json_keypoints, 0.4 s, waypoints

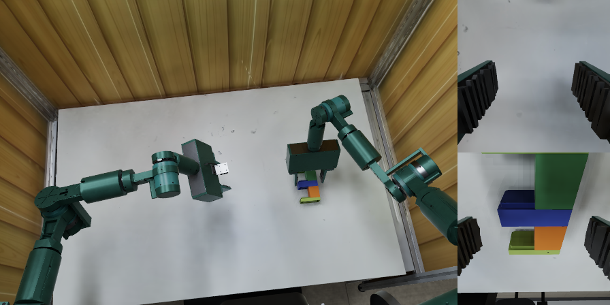R 412 -247 63, -33 0 -94, -1 -100 1, 79. L 400 29 222, 6 -44 -90, -99 -12 -1, 58. Camera 47 33 1385, 35 -2 -94, -11 -99 -2
{"right": {"points": [451.4, -246.4, 176.3, 412.3, -197.1, 62.7, 411.7, -296.5, 63.2]}, "left": {"points": [391.8, 82.1, 329.6, 360.7, 24.8, 221.5, 438.4, 34.2, 222.5]}}

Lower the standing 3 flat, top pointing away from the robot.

{"right": {"points": [450.1, -246.2, 201.6, 410.3, -197.7, 87.7, 410.2, -297.7, 89.1]}, "left": {"points": [389.9, 82.9, 326.5, 358.6, 25.5, 218.6, 436.1, 35.1, 219.3]}}
